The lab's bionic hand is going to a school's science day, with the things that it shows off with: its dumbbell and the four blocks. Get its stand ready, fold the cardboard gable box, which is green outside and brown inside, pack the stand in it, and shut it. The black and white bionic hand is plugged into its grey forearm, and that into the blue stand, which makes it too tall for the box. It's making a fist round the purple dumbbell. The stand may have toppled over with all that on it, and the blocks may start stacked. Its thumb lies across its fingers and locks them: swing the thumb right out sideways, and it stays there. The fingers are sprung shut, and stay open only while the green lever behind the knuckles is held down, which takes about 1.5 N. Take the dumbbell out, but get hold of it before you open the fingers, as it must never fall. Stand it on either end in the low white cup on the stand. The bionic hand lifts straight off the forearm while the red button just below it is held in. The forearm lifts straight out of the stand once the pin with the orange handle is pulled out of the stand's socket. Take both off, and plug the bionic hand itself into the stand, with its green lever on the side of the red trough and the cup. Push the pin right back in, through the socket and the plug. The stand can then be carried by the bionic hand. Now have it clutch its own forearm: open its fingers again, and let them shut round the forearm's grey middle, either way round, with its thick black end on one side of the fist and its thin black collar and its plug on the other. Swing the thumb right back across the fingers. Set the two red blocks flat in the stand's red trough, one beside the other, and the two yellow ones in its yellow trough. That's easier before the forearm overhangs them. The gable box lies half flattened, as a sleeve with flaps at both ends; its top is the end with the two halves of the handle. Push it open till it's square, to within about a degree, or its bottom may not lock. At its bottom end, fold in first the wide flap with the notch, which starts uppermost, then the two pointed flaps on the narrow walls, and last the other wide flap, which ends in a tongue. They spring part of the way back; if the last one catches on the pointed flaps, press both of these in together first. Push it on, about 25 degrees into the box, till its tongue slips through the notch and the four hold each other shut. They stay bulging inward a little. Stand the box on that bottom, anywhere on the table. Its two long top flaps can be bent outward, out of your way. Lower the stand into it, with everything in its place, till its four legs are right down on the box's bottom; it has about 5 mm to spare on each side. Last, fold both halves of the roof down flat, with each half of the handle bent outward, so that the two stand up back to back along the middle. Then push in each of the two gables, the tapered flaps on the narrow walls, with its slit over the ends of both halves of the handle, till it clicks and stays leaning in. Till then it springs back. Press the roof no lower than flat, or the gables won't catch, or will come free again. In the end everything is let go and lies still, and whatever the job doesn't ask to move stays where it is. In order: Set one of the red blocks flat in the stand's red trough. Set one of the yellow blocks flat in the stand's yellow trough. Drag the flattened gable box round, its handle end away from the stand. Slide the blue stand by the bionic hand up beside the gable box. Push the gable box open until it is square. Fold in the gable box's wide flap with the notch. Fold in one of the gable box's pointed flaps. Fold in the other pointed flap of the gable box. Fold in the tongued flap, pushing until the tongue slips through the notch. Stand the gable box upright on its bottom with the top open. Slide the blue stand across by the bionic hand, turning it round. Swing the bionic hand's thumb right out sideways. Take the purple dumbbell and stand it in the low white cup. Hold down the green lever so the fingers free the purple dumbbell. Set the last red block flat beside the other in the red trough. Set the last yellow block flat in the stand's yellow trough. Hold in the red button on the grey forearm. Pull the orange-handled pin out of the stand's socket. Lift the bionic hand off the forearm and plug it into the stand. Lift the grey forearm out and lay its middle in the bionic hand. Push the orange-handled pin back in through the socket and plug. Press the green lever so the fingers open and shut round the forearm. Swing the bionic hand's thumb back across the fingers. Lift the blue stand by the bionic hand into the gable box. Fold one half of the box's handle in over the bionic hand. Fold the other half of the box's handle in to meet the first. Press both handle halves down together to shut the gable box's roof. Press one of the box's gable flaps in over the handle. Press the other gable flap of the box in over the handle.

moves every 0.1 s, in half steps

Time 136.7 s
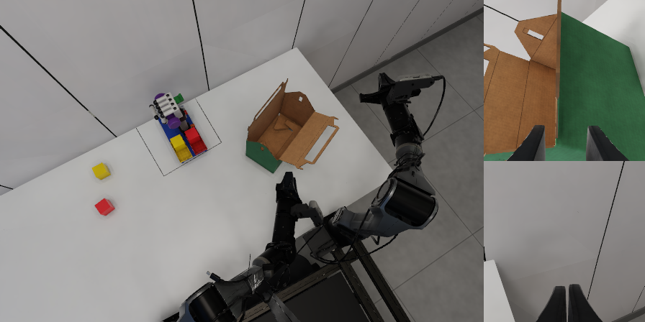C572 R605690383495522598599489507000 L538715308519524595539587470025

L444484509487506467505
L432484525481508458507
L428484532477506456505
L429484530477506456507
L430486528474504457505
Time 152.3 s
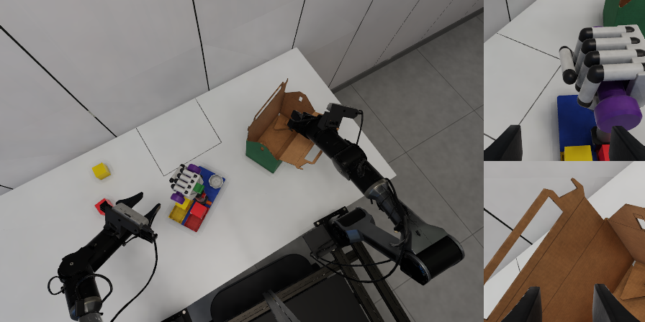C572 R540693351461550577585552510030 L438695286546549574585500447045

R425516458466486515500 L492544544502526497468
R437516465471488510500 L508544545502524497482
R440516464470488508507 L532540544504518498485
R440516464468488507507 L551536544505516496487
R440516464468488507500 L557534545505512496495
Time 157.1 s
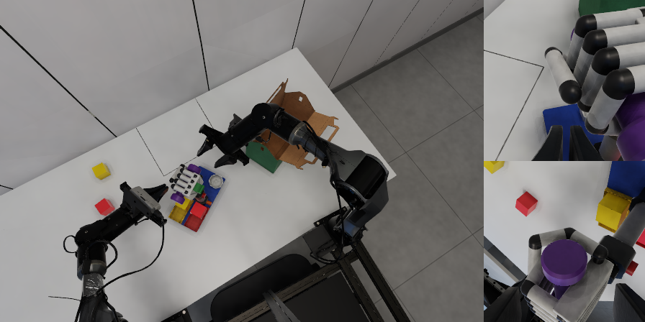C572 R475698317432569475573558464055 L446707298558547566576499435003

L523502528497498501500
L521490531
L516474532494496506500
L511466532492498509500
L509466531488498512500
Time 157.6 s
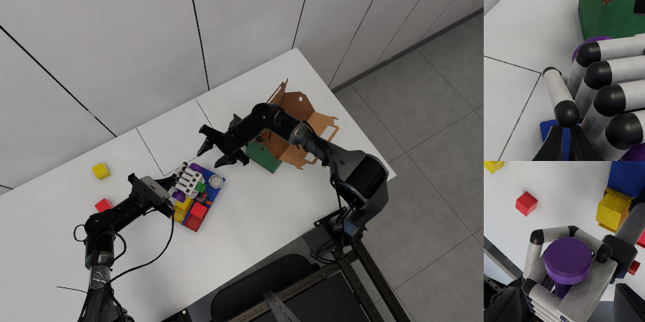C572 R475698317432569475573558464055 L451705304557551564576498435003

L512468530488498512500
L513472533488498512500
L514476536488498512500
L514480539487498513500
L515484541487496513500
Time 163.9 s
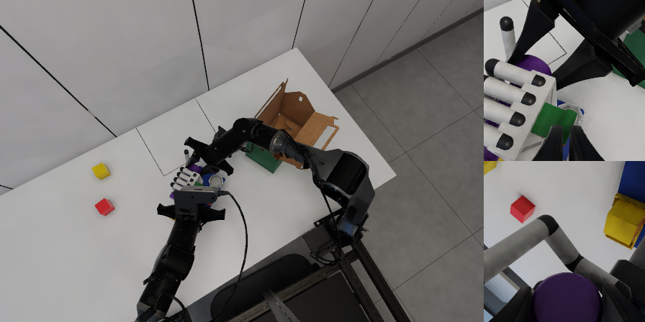C572 R464709312432569475572558464040 L472691292508565575600498491003

R504498498500500500461
hold
hold
hold
hold
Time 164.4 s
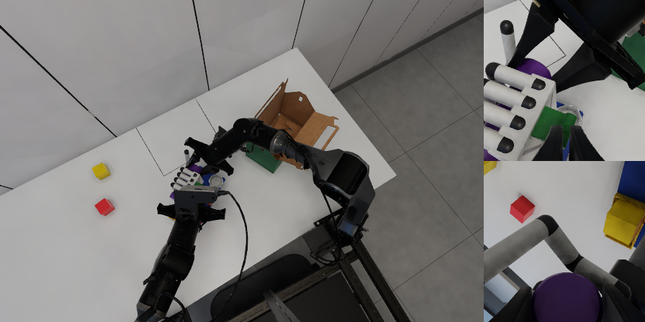C572 R464709312432569475572558463040 L472691292509565576600497491003

hold
hold
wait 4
L499510509
L500518519497502501500
L501526522
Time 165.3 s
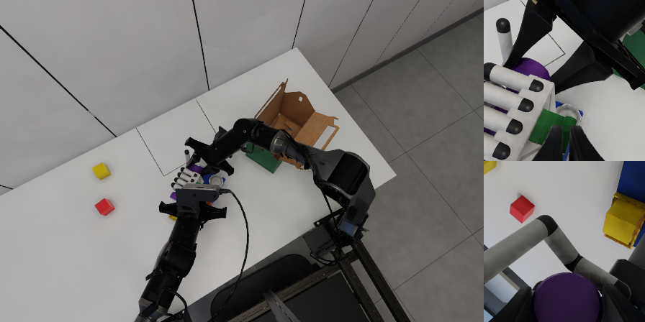C572 R465709312432569475572558463040 L473693294509566575599498490003

L500528519
L498530511
L495534504
L492536502
L487538502
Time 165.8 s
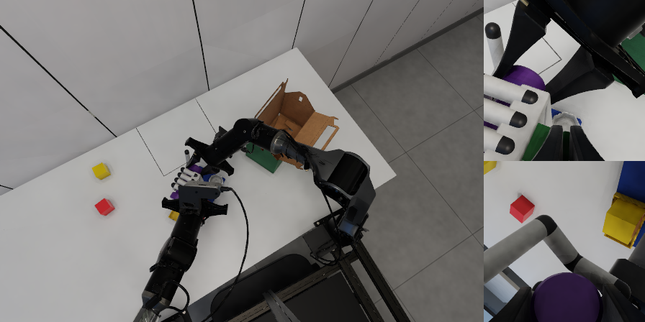C572 R465709312432569475572558463040 L474695297511563577599497488003

L484542500493496500500
L483540497490496501500
L481538496492496502500
L481534496493496500500
L480532498495498501500
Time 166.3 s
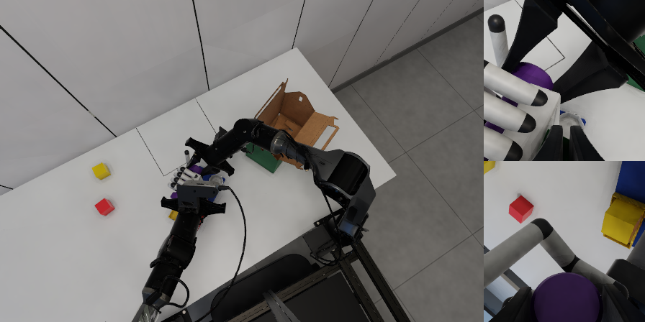C572 R465709312432569475573558463040 L472698298510564576599497489003

L480534498494498503500
L484534495492498502500
L485530494492496502500
L486528492493496500500
L486528492491496499500
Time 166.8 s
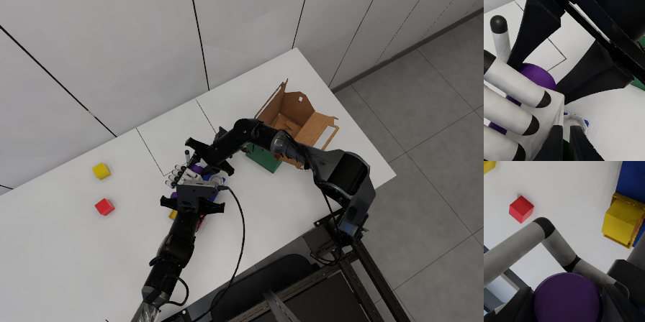C572 R465709312432569475573558463040 L472699298511563577599498488003

L486528492491496499500
L486526492492496502500
L489524491492496502500
L492518493495498501500
L493510496
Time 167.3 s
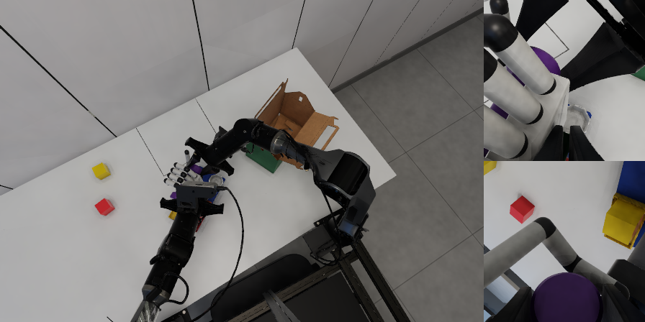C572 R465709312432569475572558463040 L471702297510566575599498489003

L494502499
hold
L497498501
hold
hold
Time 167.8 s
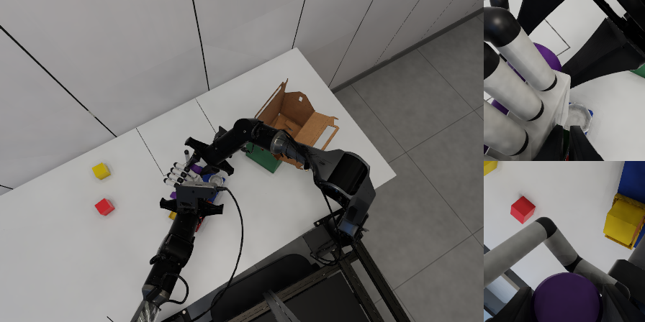C572 R464709312432569476572559463040 L470703297510566575599498489003

hold
R491488507509500493490
R482476515518500490490
R487468518528500484490
R499468518535502481490
R508470518540502480490
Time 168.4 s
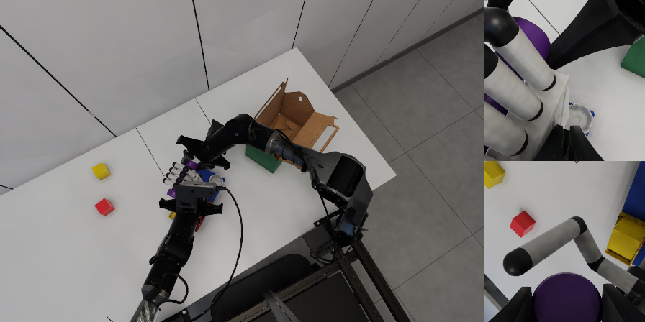C572 R462704315438578487578557475040 L470703297509566575599498489003

R512470519542502481490
R513464522545500487490
R512458523545498492490
R511456525548496494490
R511456525548494494490
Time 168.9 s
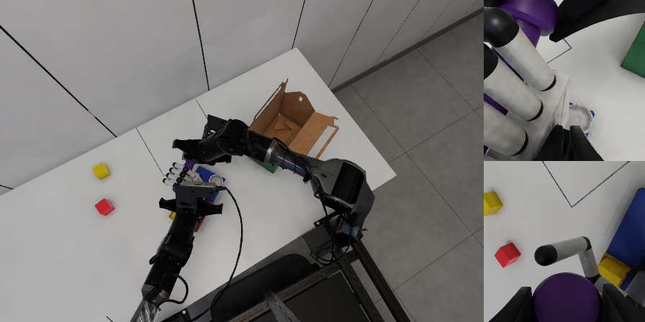C572 R464699319447584510584554495040 L470703297509566575599498489003

R508456521549490496490
R506458517548488498490
R504458514548486501490
R504460514548484501490
R504462514548482501490
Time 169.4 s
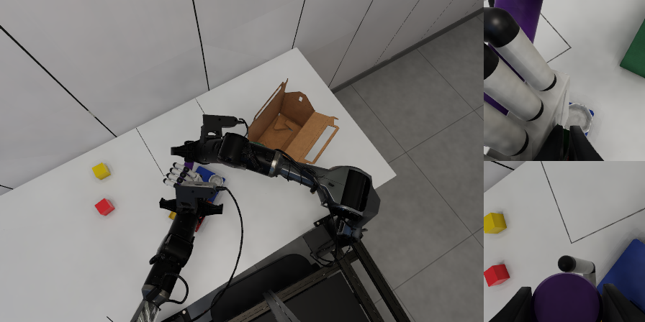C572 R465692321447579530585550519040 L470703297509566575599498489003

R503464511547480500490
R503466511548478498490
R502468508546474497490
R502470508547472495490 L509486496
R502472508547472495490 L517474491
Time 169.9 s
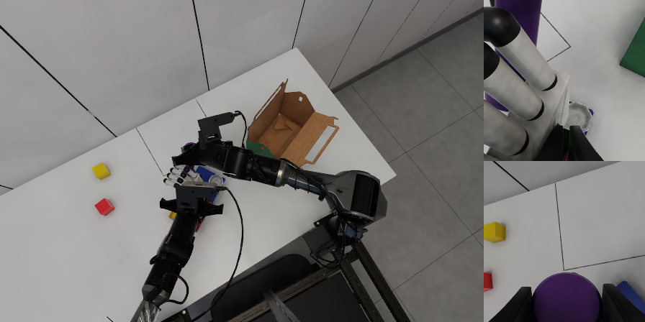C572 R465687322443570543581538546040 L470703297509567574599498490003

R506474506545472494490 L519460491
R505474503544470496490 L517446494
R506474497540468496490 L512428484
R504474493537466496490 L508416470
R502476492529474498490 L507432472
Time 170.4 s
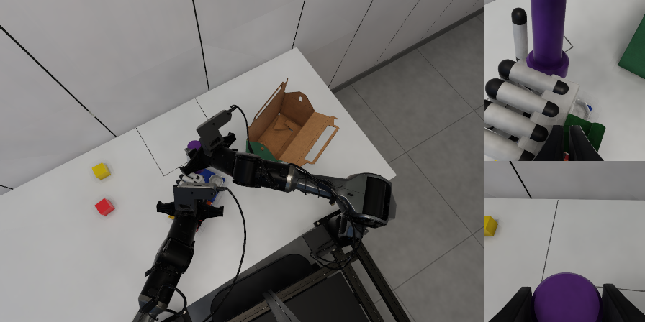C572 R467685322438562548571519568040 L470694293506568573600499492003

R509484489528470500490 L510466464512510491500
R516492484528466500490 L512494456523518485500
R529506478527462502490 L515526460531520483500
R539518474521462503490 L514544473538520483500
R538520479516468505490 L515538486537516485500
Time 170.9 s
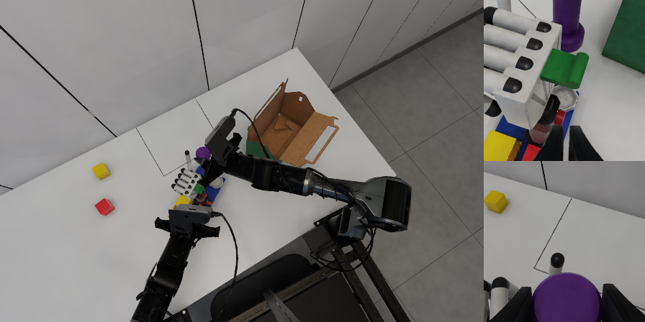C572 R472687318430558542555505584040 L470699284516562577599494484003

R533530480513472505490 L512536488538512487500
R527538481510474506490 L509538489538508490500
R524542484509476508490 L509538489537506492500
R512546491507484509490 L504542489537504501500
R500546500506490510490 L503548488532500505500
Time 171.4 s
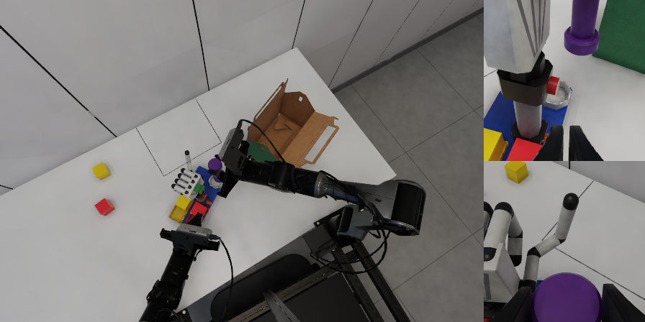C572 R480699313424557531538500593040 L471716278523546586597493477003

R492544505506496510490 L501548487529500510500
R486552508505498508490 L500522496524500507500
R485558510501500505490 L502494504519500504500
R487554511501502505490 L507480509514502499500
R489532510500502507490 L508480507510502499500
